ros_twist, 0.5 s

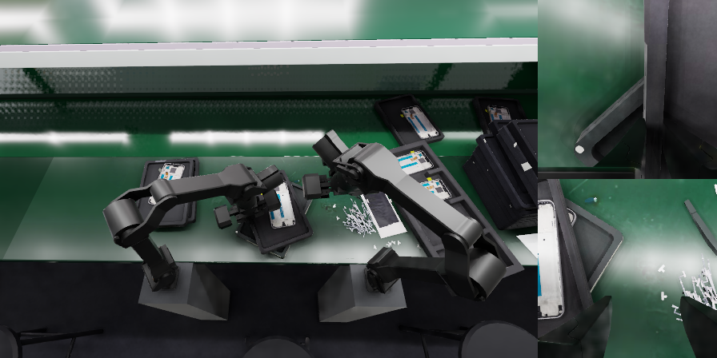R 203 -174 172, 31 4 -95, 10 -100 -1, 42. L 175 68 44, 6 2 -100, 36 -93 0, 8. Camera -154 -19 838, 51 3 -86, 1 -100 -3

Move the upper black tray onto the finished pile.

right_twist: {linear: {x: 0.000, y: 0.000, z: 0.000}, angular: {x: 0.00, y: 0.00, z: 0.00}}
right_gripper: {position: 0.042}
left_twist: {linear: {x: 0.009, y: 0.060, z: 0.123}, angular: {x: 0.01, y: 0.00, z: 0.00}}
left_gripper: {position: 0.000}
